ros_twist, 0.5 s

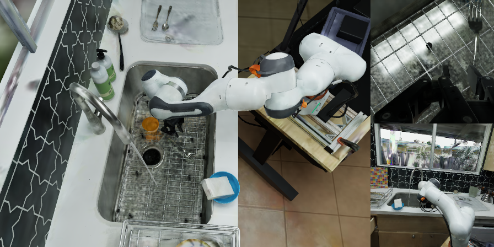R 541 -286 87, -6 42 -91, 99 15 1, 30. Camera 925 188 1346, -31 -34 -89, -74 67 0

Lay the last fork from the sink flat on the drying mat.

twist: {linear: {x: 0.042, y: 0.026, z: 0.002}, angular: {x: -0.02, y: 0.00, z: -0.02}}
gripper: {position: 0.030}
